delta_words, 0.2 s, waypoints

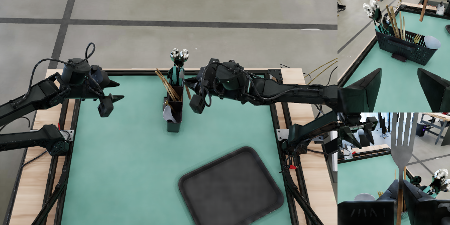R 59 742 457, -82 39 42, 43 -8 90, 6. L -187 795 453, 75 58 31, 38 -1 -92, 50. Camera 1016, -1 91 42, 100 1 0

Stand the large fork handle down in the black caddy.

R left 5 down 2 away 2 tipaway 0 close 6 L right 0 tipaway 0 open 1
